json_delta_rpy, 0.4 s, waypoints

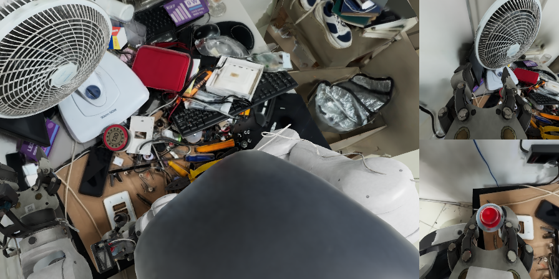R 266 260 105, 21 79 -57, 97 -25 0, 42. L 474 210 413, 96 -26 -4, -26 -97 0, 60. Camera 166 -6 1009, 18 -15 -97, -63 -78 0

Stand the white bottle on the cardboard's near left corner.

{"right": {"position": {"x": -1.6, "y": 6.8, "z": -11.5}, "rotation": {"roll": 0.0, "pitch": 0.0, "yaw": 0.3}, "grip": 0.21}, "left": {"position": {"x": 0.0, "y": 0.1, "z": 0.0}, "rotation": {"roll": 0.0, "pitch": 0.0, "yaw": -0.1}, "grip": 0.51}}
